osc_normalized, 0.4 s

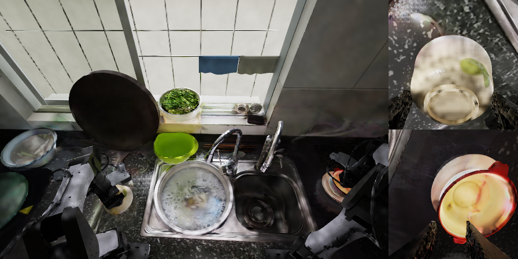R 259 -550 122, 7 -9 -99, 53 -84 12, 36. L 183 375 100, 6 -4 -100, -68 -74 -1, 94. Camera -110 24 832, 67 4 -74, 4 -100 -2

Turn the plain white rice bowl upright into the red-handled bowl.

[-0.097, 0.253, 0.062, 0.117, -0.041, 0.052, 0.22, 0.002, -0.195, 0.162, -0.191, -0.148, 0.008, -0.13]
